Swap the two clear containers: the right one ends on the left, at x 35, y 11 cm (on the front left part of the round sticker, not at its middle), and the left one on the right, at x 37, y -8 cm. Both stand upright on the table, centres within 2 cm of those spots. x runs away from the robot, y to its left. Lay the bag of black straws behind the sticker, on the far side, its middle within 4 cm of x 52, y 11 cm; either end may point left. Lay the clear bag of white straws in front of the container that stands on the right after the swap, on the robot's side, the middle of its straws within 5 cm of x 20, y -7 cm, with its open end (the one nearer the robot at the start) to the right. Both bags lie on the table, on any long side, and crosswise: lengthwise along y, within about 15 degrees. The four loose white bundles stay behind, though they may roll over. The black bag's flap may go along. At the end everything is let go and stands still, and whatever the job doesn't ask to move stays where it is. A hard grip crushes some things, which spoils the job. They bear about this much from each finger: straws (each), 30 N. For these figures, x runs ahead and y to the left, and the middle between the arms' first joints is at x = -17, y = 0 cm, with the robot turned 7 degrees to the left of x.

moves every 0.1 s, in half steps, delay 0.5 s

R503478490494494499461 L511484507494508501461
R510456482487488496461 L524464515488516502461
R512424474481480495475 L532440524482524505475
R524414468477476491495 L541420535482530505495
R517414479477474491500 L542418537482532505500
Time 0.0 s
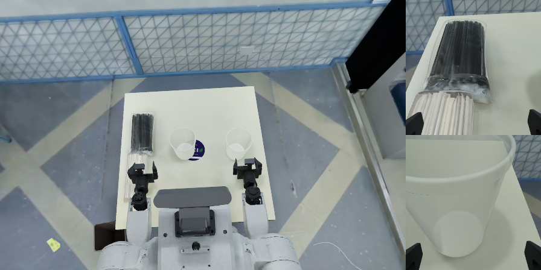C566 R547817358496539592600498505090e553801199 L422814352492537593600504507089e436801194

R511420492479474491500 L540420537483532506500
R503438532479474493500 L544434542481532507500
R500448555472468490500e871354708 L553444547477534507500e150376685
R495460547470470490500e841350700 L539464533477528509500e182370662
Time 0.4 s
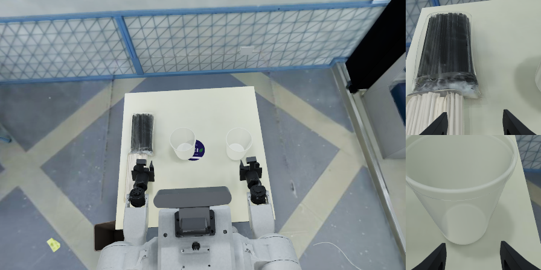C566 R549805351483555582598499521049e565800202 L429807355508552585599505488049e424803203

R496466569464466487500e836330745 L548472542469534510500e189350698
R497466591457462484500e832300790 L552476551464540515500e194324735
R500468601455462482500e818276806 L546480554462540517500e212308747
R504470617450458477500e798254834 L545486562456542520500e233290768
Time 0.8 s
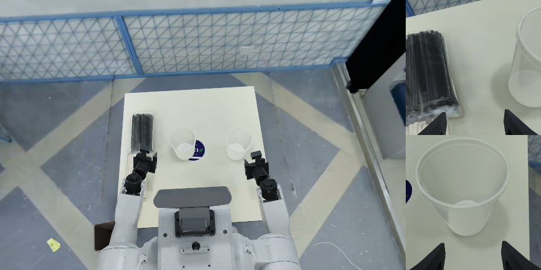C566 R549798353477558578596500529049e585797210 L436797360519556581597504475049e405803217

R513470634444456474500e779222856 L542488569451546523500e256266787
R526470638445458471500e752210850 L532492568451542525500e279256780
R546472625449468471500e726212813 L512496559455536525500e301262748
R562472627449472469500e702212797 L509498563451536527500e324258753
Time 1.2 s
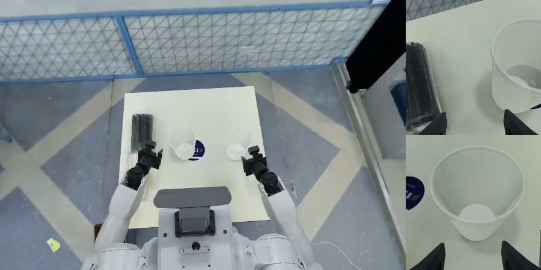C566 R545796357469561573593503537049e601793221 L444794364528558577594502465049e389798228

R579476614453478468500e682216761 L490500558455530527500e338264725
R591476604457486468500e666224729 L475502552459522526500e352270699
R602478595461492469500e651232697 L464502545463518525500e363278675
R611478585468496470500e637244668 L453502541467512523500e376288651
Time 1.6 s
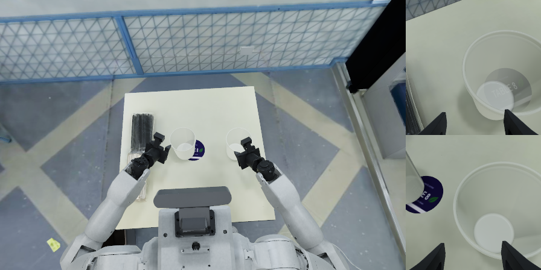C566 R535794364458566563586507551049e617785242 L455792369538563568587499451049e374788246

R614478579472502472500e623256642 L445502536473508522500e385298629
R615478583472502474500e601280631 L452498545471510520500e407312630
R611476585472502476500e584302621 L459496550471512520500e428328631
R605474586475502477500e566322610 L467492555470514518500e445342627
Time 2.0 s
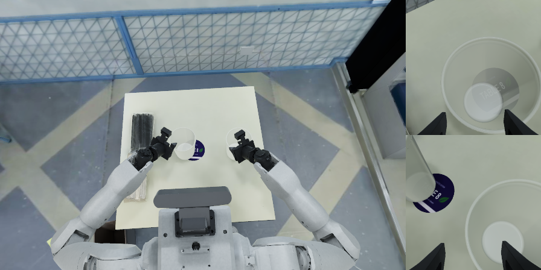C566 R531794368454571553581508558049e626775258 L460792371542568560582498443049e365779260

R600474579479504479500e558338595 L469490551474512516500e451352614
R593474570481504482500e552350580 L475488550476512516500e463362608
R587474560486506484500e545362564 L479484549480512513500e470372601
R578474552488506488500e542376551 L484482547481512511500e477380594
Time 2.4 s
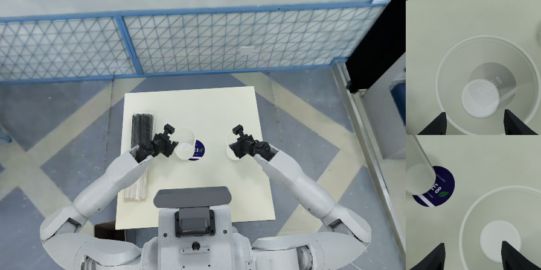C566 R532794372455577547579508561049e632764269 L460793373542574553579498439049e359769270

R569474545490506489500e536390539 L488482544483512510500e484390587
R560476538495506493500e531404530 L492482542485512508500e489398582
R551476533497506494500e525418523 L497480539487512508500e495406576
R540478527499506496500e521434517 L499480535489510508500e495414567
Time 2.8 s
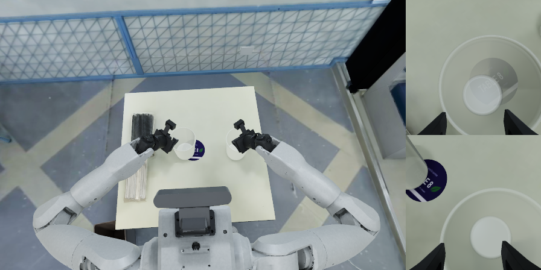C566 R536794376459581542578508562049e636753277 L460793377542578546577496436049e356759279

R531478522501504496500e514454510 L500480528493508505500e497432551
R521478517e509472505 L499480522497504505500e499452536
R510484513 L500480516e499470522
R503492506 L503484508
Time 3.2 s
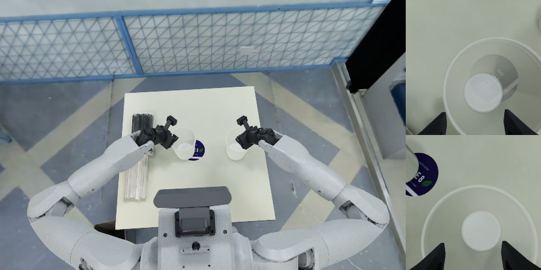C566 R541794378461584539579508561049e639744281 L460793380542582539574494433049e355750287

R502496502 L506494499
L505502495
R504498501 L505502495
L505502495
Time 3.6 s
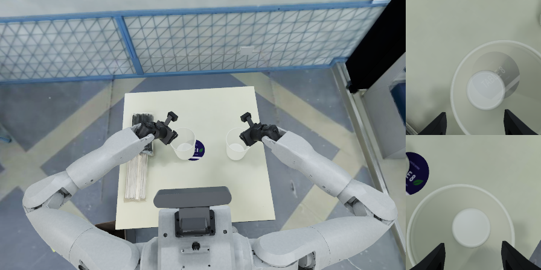C566 R544790381463584541580506560049e641739283 L459791383541584536573494431049e355744292

L504500497
hold
R513522518 L506524513
R525542535 L512544527
